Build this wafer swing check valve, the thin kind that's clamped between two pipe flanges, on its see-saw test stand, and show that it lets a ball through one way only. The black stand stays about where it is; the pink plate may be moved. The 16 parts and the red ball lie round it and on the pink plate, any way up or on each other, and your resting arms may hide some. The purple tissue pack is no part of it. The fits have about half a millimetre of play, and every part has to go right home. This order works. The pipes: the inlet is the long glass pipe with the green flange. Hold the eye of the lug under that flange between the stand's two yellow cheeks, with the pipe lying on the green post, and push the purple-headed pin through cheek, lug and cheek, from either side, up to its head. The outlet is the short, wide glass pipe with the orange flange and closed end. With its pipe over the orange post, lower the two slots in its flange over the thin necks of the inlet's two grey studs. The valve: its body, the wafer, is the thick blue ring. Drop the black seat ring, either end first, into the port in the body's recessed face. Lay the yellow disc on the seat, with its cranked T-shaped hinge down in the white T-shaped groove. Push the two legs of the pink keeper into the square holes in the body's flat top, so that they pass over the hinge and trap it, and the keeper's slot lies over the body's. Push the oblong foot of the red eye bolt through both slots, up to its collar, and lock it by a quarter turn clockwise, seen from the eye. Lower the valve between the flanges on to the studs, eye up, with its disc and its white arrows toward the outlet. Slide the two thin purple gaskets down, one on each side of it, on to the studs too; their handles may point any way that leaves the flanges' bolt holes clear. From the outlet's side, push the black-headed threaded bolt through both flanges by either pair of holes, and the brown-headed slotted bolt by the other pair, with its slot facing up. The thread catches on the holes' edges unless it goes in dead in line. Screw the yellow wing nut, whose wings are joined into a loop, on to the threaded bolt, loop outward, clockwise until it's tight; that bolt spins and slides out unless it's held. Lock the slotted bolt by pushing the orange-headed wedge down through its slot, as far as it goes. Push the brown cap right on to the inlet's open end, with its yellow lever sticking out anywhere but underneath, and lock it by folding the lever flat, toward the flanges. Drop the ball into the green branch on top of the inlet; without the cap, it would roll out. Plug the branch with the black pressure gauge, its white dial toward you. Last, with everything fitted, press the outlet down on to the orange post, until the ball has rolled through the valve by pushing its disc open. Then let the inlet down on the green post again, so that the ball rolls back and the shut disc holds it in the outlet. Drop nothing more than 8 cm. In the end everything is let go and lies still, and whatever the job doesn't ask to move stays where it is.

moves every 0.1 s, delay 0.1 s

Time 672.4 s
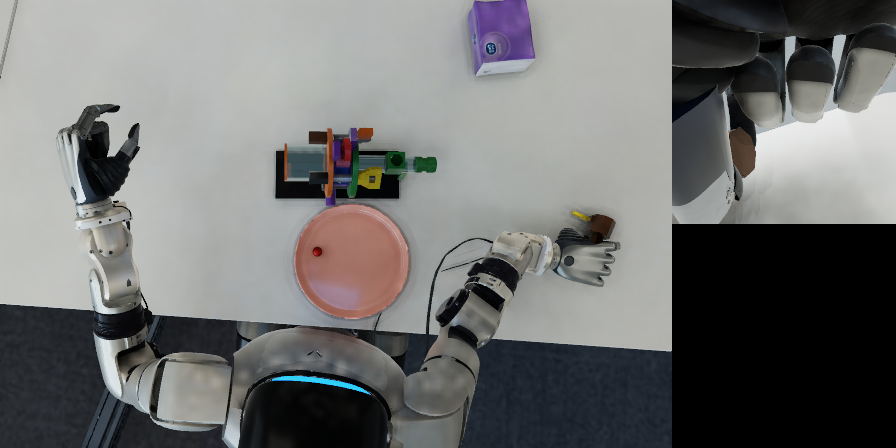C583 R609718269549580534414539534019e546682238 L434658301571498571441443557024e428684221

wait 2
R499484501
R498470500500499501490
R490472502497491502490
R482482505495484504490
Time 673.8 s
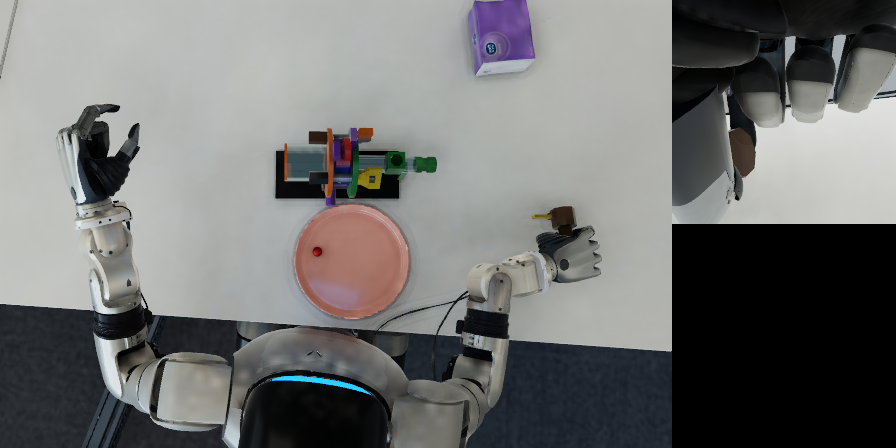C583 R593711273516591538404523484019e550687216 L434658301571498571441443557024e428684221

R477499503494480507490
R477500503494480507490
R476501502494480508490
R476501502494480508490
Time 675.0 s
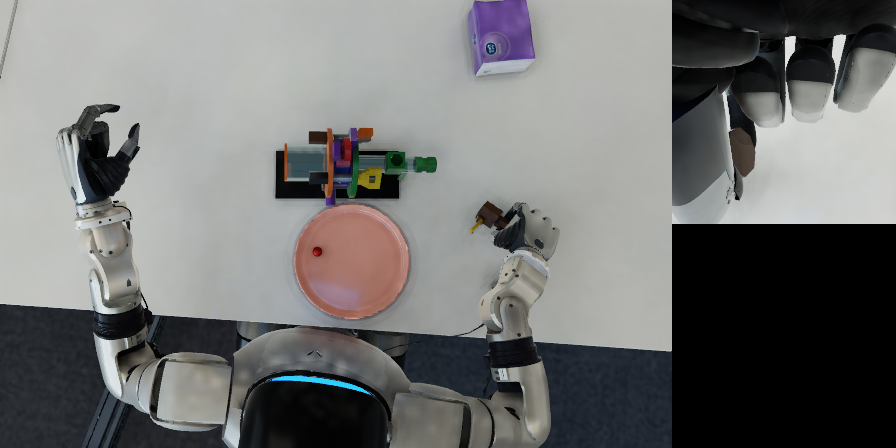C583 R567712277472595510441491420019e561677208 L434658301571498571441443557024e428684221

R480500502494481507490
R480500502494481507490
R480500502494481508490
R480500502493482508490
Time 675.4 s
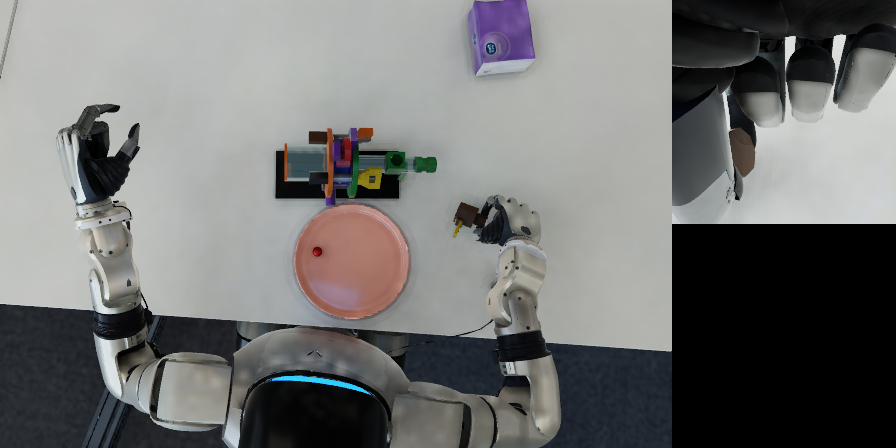C583 R558712278464593495464481409019e563675211 L434658301571498571441443557024e428684221

R480500503493482508490
R480501502493482508490
R481501502493482508490
R481500501494482508490
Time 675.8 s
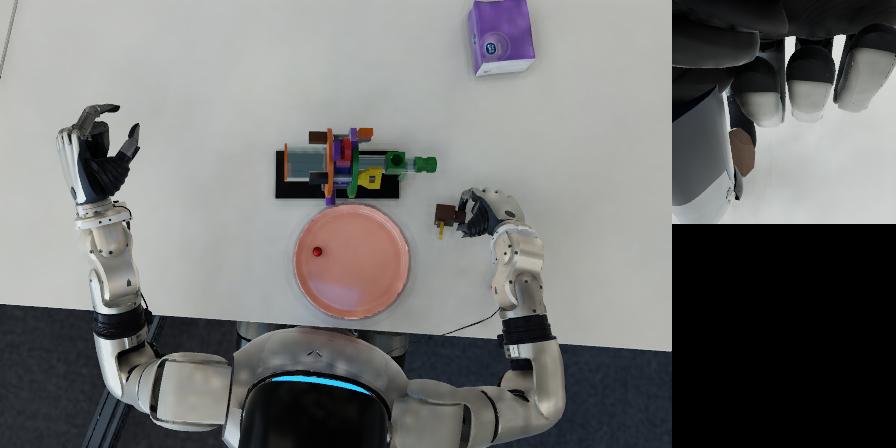C583 R549712280459589478489471405019e563673216 L434658301571498571441443557024e428684221

R487500501496488506490
R488500501496490506490
R489499502496491505490
R488498503497490506490
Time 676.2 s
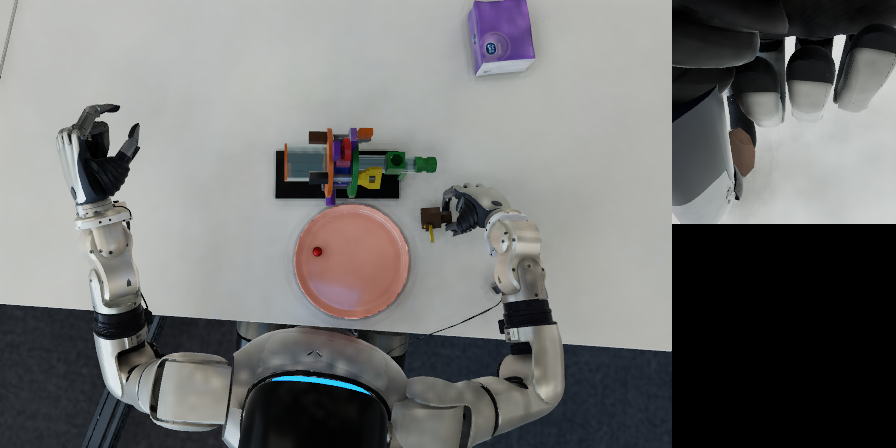C583 R544713280460585465508465407019e563673221 L434658301571498571441443557024e428684221

R492499502498494505490
R494501502499497504490
R496503503499498503490
R497504504500498503490
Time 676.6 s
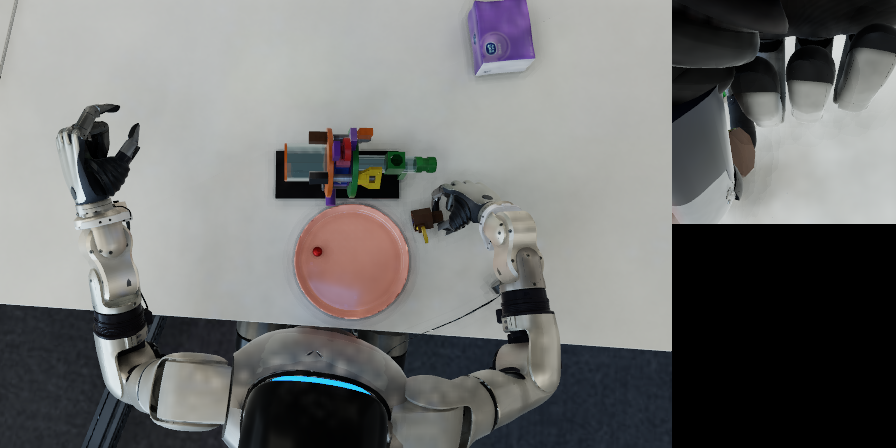C583 R540714280460582459518463409019e562673224 L434658301571498571441443557024e428684221

R498505503499498503490
R498505503500498503490
R499502504
R500500503
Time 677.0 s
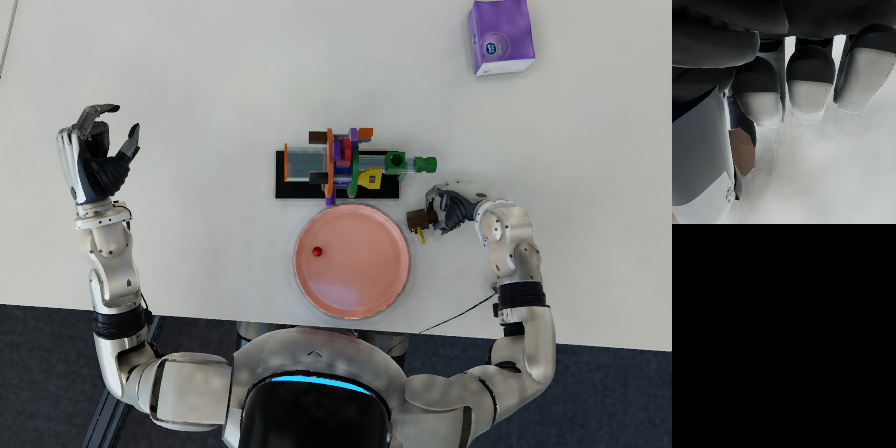C583 R539716280460580455523461411019e561674226 L434658301571498571441443557024e428684221

R501498503
R501497504
R501497504
R501497504
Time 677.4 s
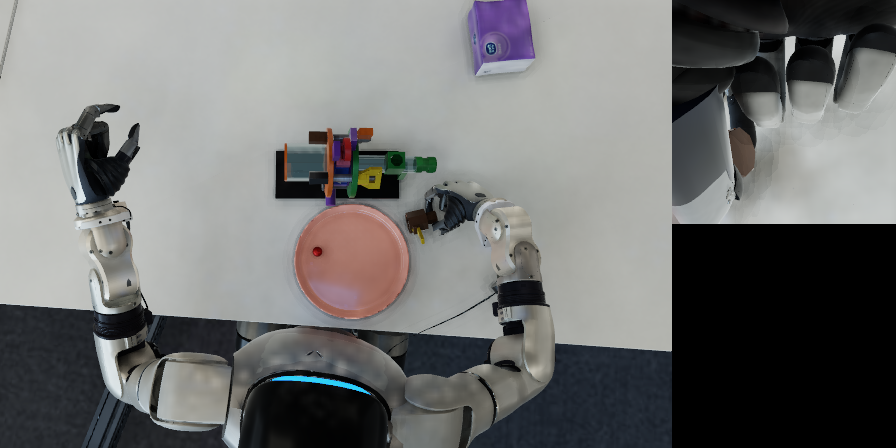C583 R539717280460580455524461411019e561674227 L434658301571498571441443557024e428684221

R501497503
R501497502
R500498501
hold
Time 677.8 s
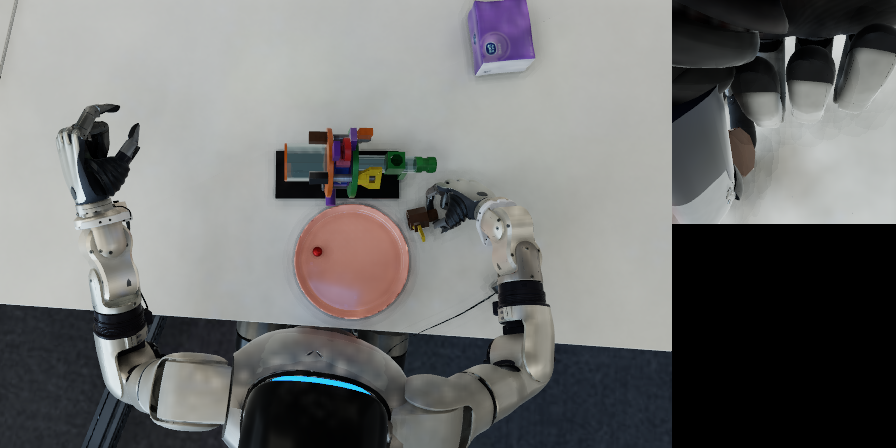C583 R539716281459580456523463410019e561674227 L434658301571498571441443557024e428684221

hold
hold
hold
R500504500499499501490
R501507500
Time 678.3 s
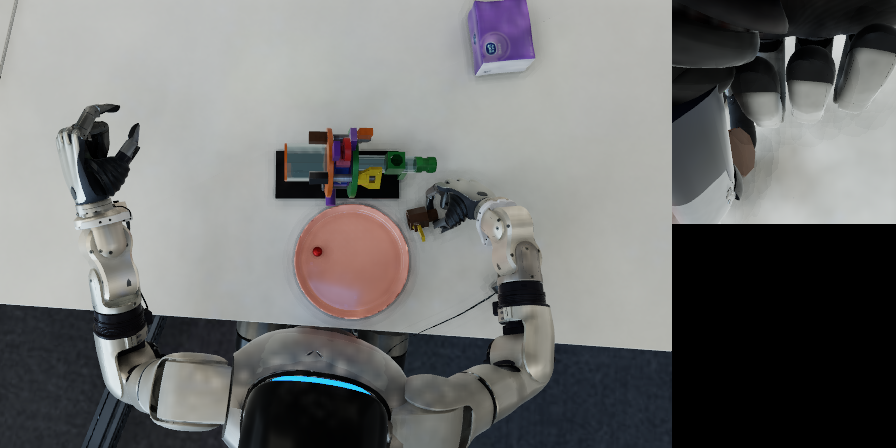C583 R539716281459580456523463410019e560674227 L434658301571498571441443557024e428684221

R501507499498499501490
R501507499498498501490
R500507500499497502490
R500507499499497501490
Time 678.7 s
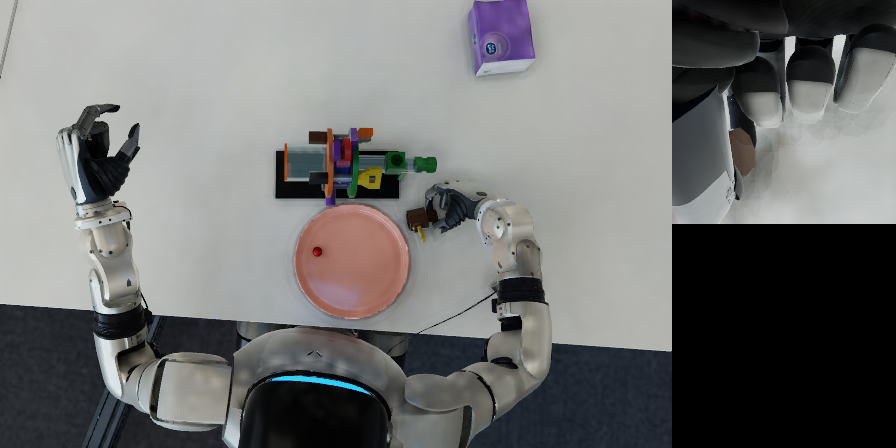C583 R539718281458579455524462411019e560675228 L434658301571498571441443557024e428684221

R501504499
hold
hold
hold
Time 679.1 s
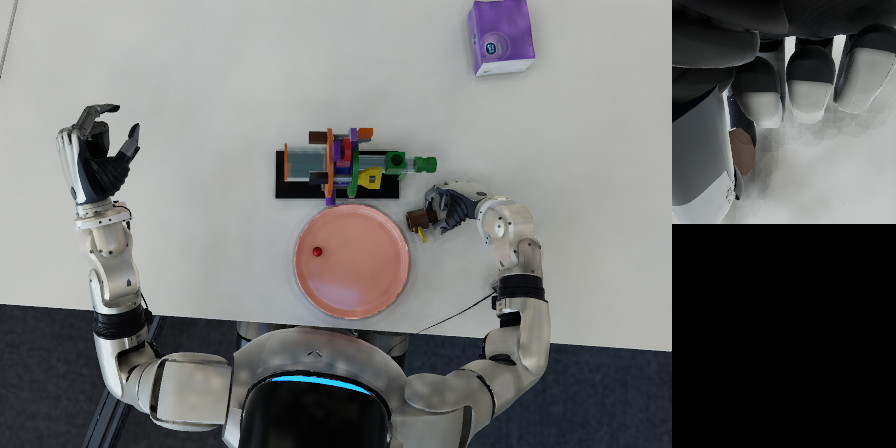C583 R539719281458578454526461412019e559675229 L434658301571498571441443557024e428684221

hold
hold
R499501500500500500519
R499500500500500500519
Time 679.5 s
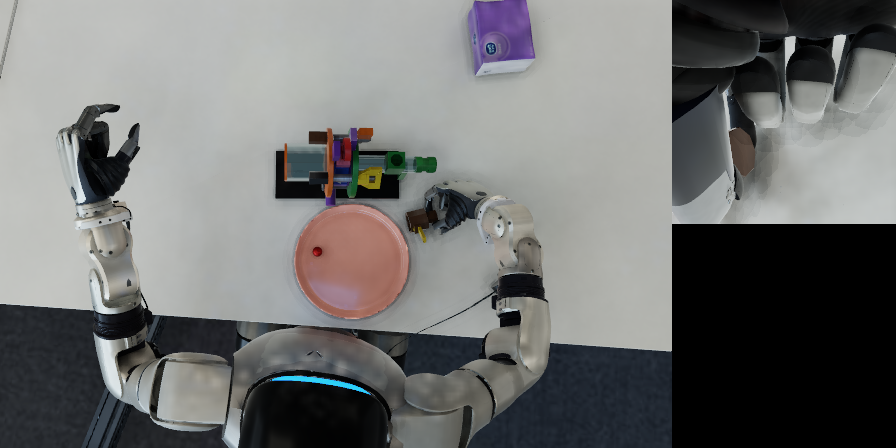C583 R539719281458578453527461412019e559675229 L434658301571498571441443557024e428684221

R500500500500500500513
hold
hold
hold
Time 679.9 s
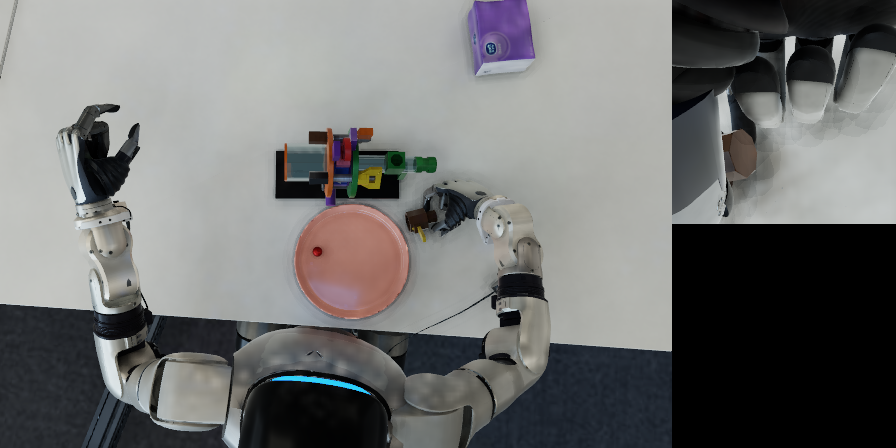C583 R539719281458578453527461412030e559675229 L434658301571498571441443557024e428684221

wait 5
R506491505
R512481510
R527471505506500498500
R538465498511501498500
R533470495517500495500
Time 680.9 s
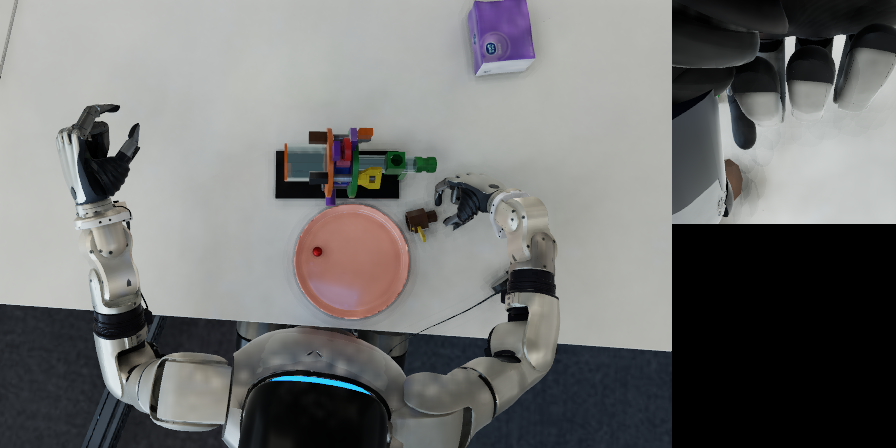C583 R546713282461580455525462411030e561672230 L434658301571498571441443557024e428684221

R518476497521498495500
R499488499523498494500
R488495502524498493500
R481501505519499494500
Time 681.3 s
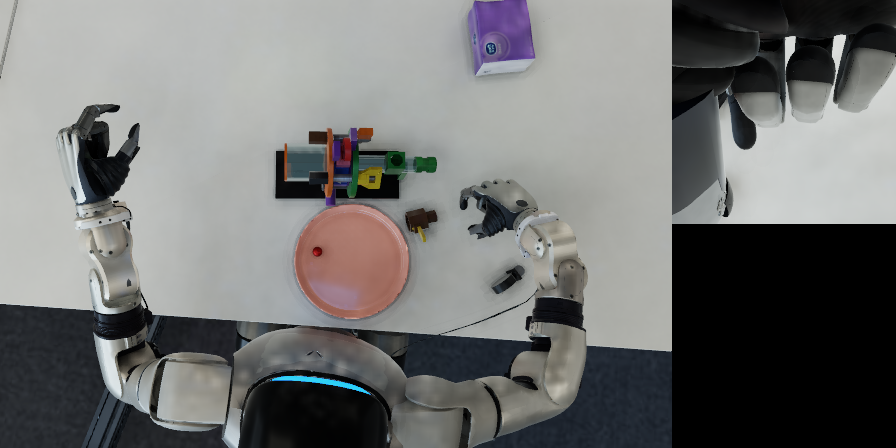C583 R551708279466590473524481405030e565669221 L434658301571498571441443557024e428684221

R483501506514500495500
R485502506510501496500
R488503503507501497500
R491503502505500498500
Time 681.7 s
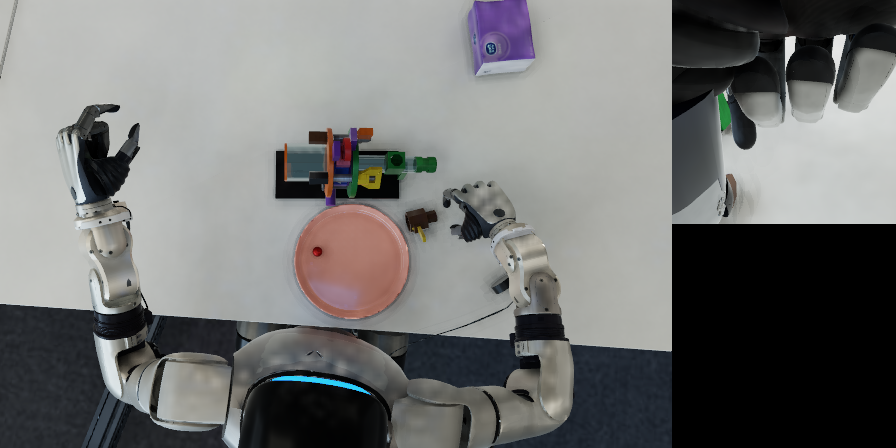C583 R545710280471595487524494403030e564671216 L434658301571498571441443557024e428684221

R493503501504500498500
R493504500503500498500
R492504500503500499500
R492504500503500499500
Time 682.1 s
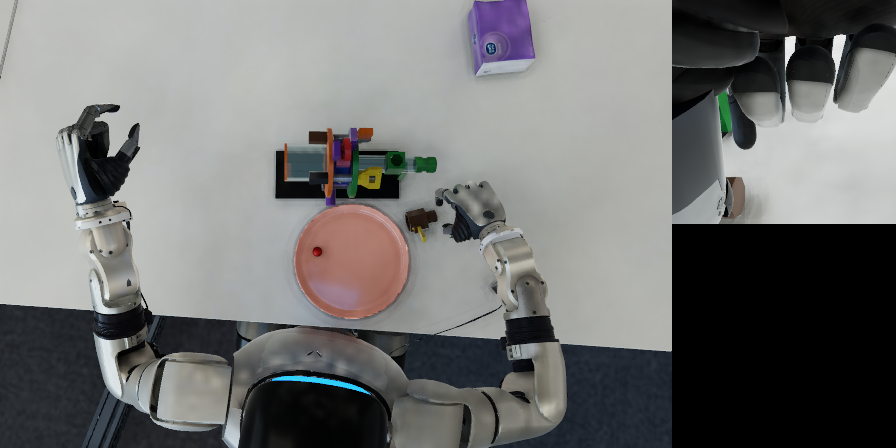C583 R542711281473596492524498403031e563673215 L434658301571498571441443557024e428684221

R494504500503500499500
R497502500
hold
hold
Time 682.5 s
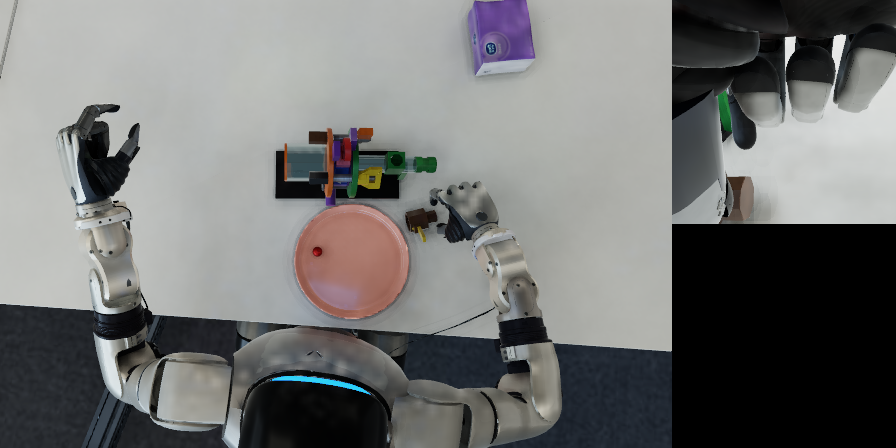C583 R540712281474596494523501403031e563674214 L434658301571498571441443557024e428684221

hold
hold
hold
hold
hold
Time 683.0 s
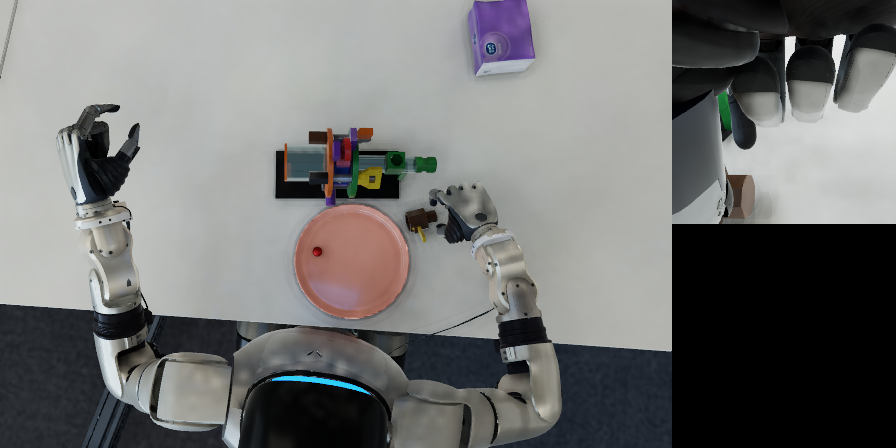C583 R540712281474596494524501403031e563675214 L434658301571498571441443557024e428684221

hold
R498504500
R497509500
R497511500
R499511499
R499510499
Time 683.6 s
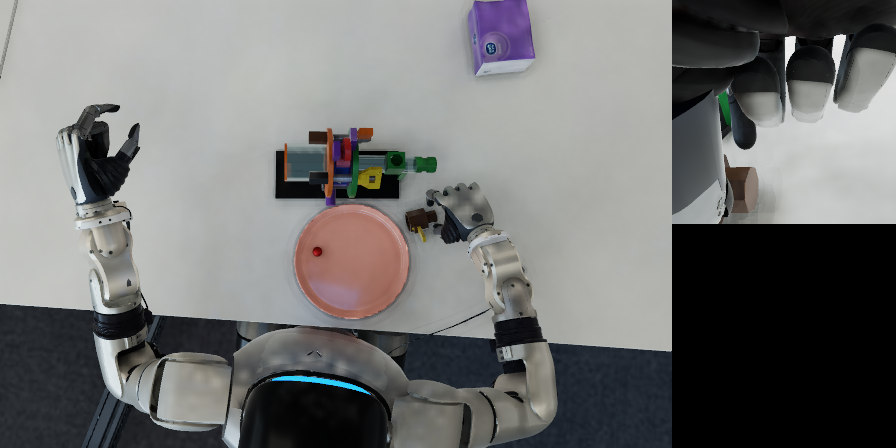C583 R539714281473596495523502403031e562676214 L434658301571498571441443557024e428684221

R498509499
R498510499
R498509499
R499506499
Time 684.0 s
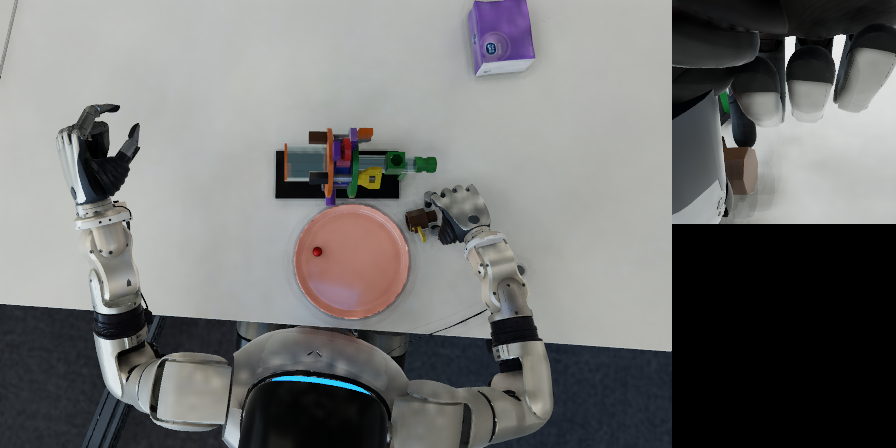C583 R539717281473596495523501403031e561677214 L434658301571498571441443557024e428684221

R499503500
R499501500499499500467
R499501500499499500467
R499501499499499500484
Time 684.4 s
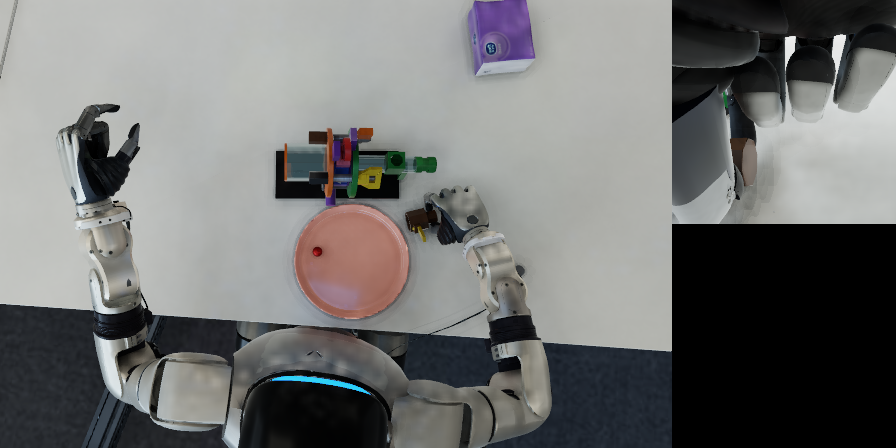C583 R539718281474596495523501403019e561677215 L434658301571498571441443557024e428684221

R499501499499500500484
R500501499499500500484
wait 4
R502487500
R503474500
R514468505498502500490
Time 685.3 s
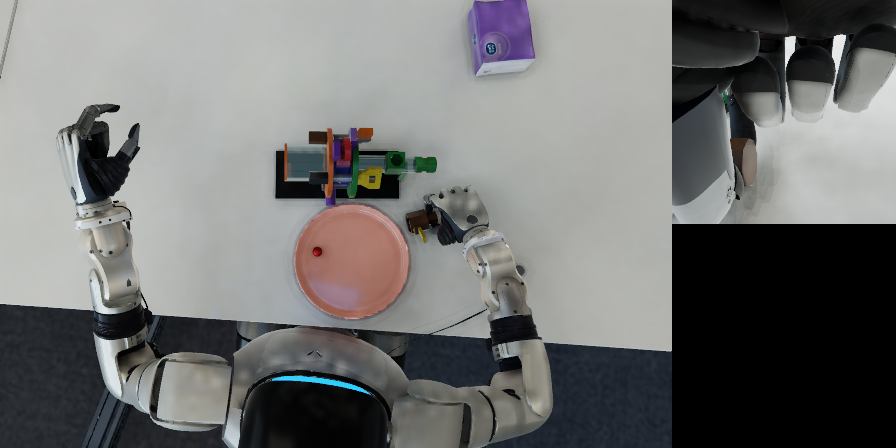C583 R539717280475597492524499403019e561676215 L434658301571498571441443557024e428684221

R525469511498503501490
R529476511496504501490
R532480513494505502490
R533482516492506502490
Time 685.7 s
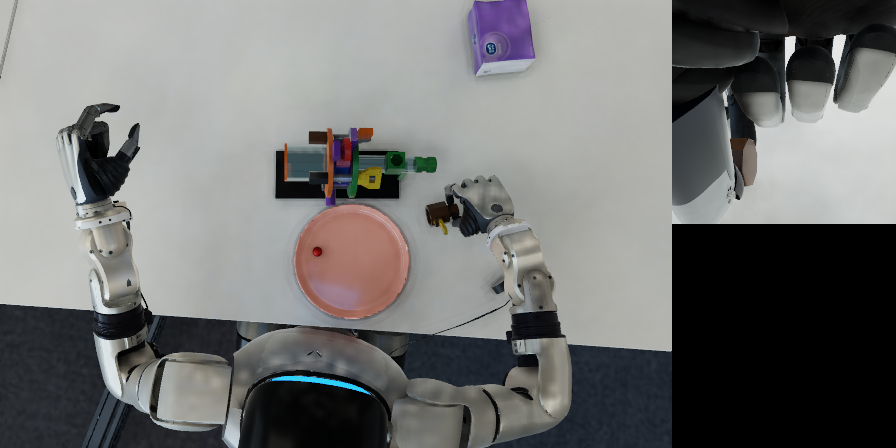C583 R547708283476596488522493403019e564671218 L434658301571498571441443557024e428684221

R536484519492507502490
R531488522487509502490
R525491525484510503490
R514496517488508503490
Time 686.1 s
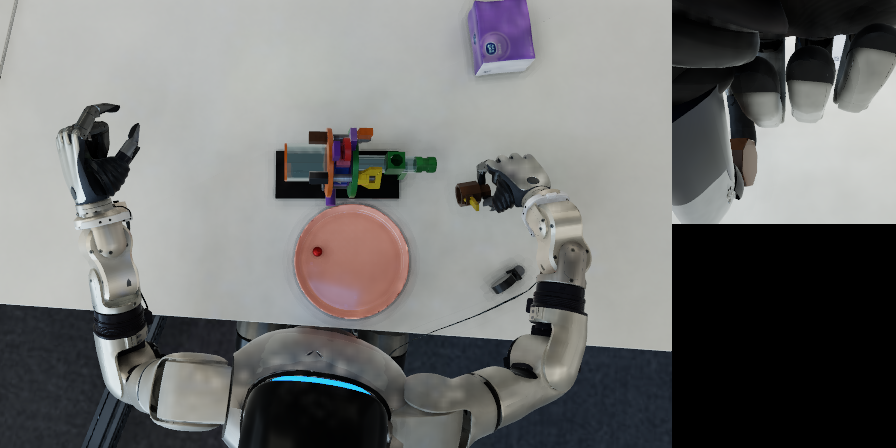C583 R558702291475594479514482403019e564667228 L434658301571498571441443557024e428684221

R500505511489507503490
R490507511490506502490
R485504517492505502490
R490503514493505501490
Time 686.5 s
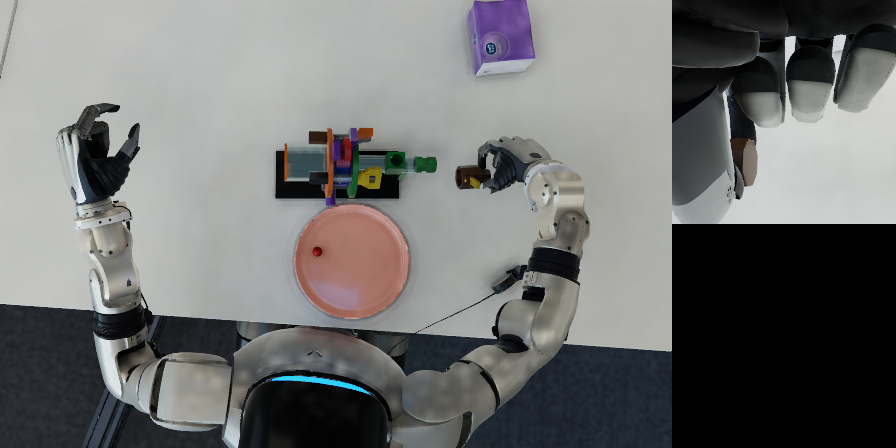C583 R557703296469589468508469405019e561665238 L434658301571498571441443557024e428684221

R494502509496503501490
R494501506
R493500504499501500490
R490499505
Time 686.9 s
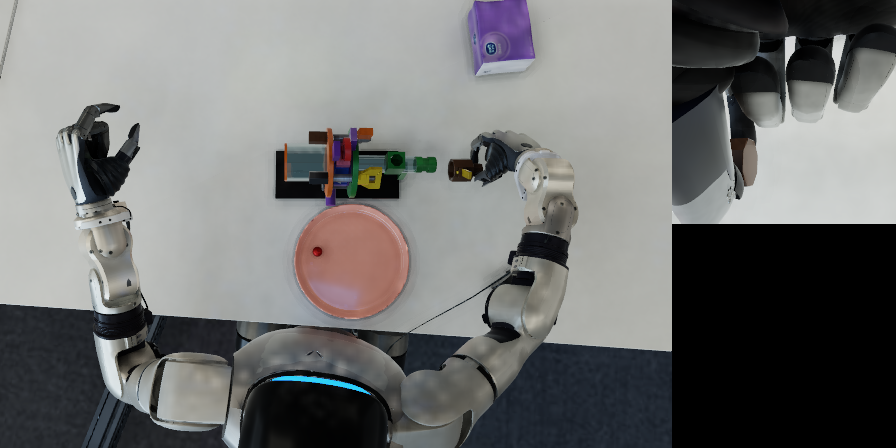C583 R554705299466587464505463407019e558665242 L434658301571498571441443557024e428684221

R489500505
R490500505
R490499505500500500490
R492499505
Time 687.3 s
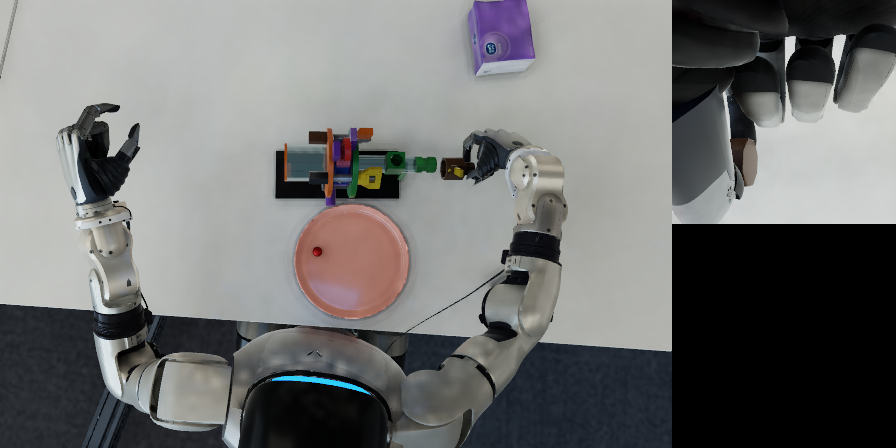C583 R551706299466586463504462408019e557666242 L434658301571498571441443557024e428684221

R494498504
R496497504
R498496504
R498497504
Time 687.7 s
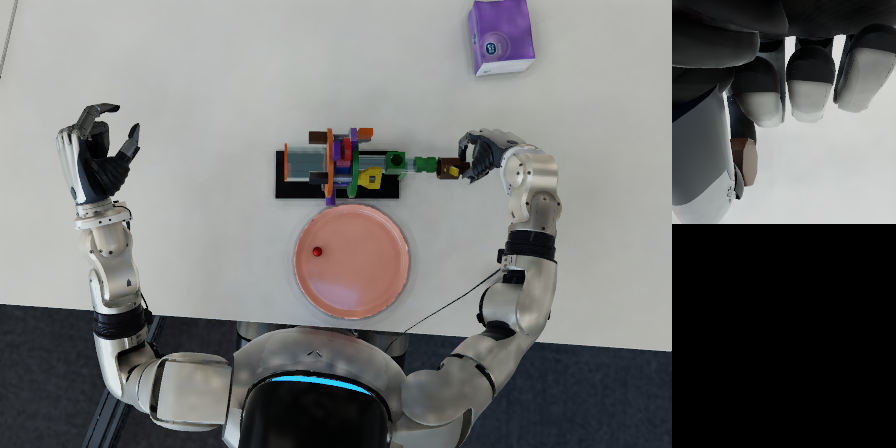C583 R550706300466586462504461408019e556666243 L434658301571498571441443557024e428684221

R498497504
R499497503
R499497503
R499497502
R499498502
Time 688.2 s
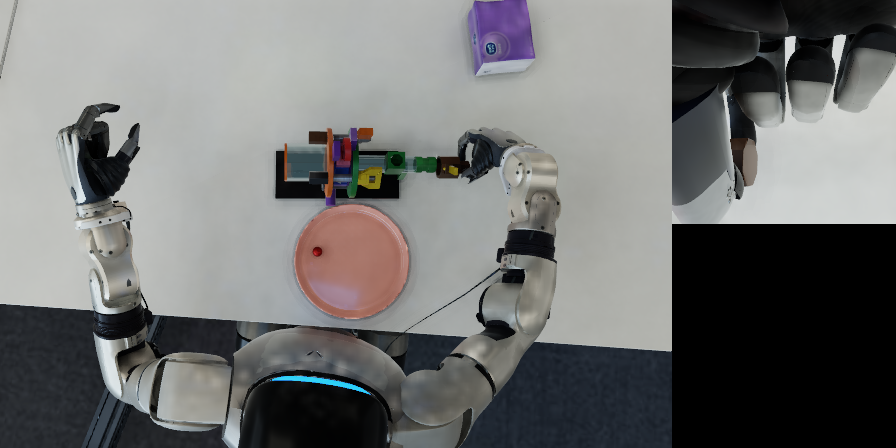C583 R550706300466586463504462408019e556666243 L434658301571498571441443557024e428684221

hold
hold
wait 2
R499500501501501500490
R498500501501503499490
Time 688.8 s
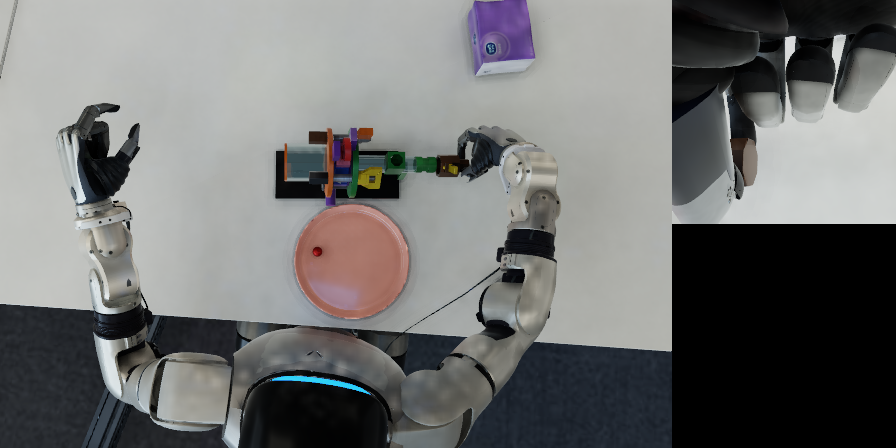C583 R550705300466587463504462407019e556666243 L434658301571498571441443557024e428684221

R496499501
R496499500
R497499499
R497501499
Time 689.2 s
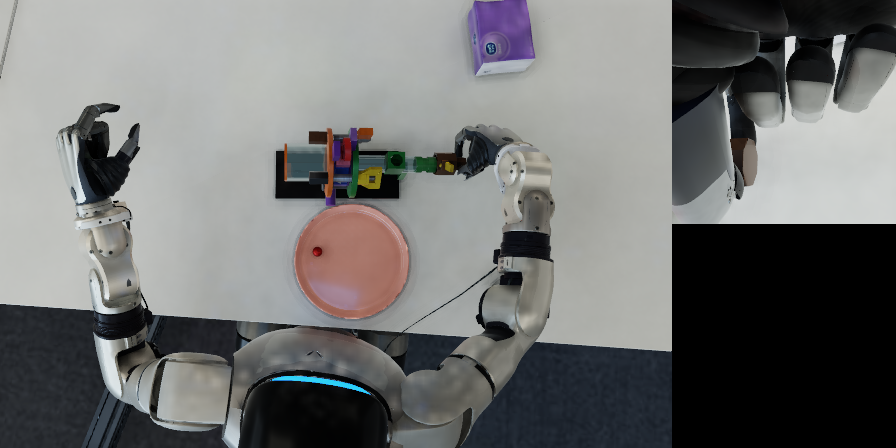C583 R548705301466587465502463407019e556667242 L434658301571498571441443557024e428684221

R497500499
R497500499
R497500499
hold
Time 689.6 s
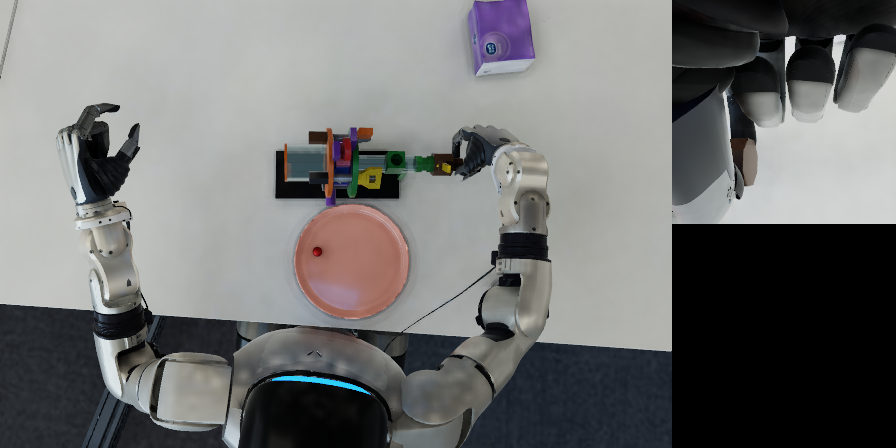C583 R547705301466587465502463407019e556668242 L434658301571498571441443557024e428684221

hold
hold
hold
hold
hold
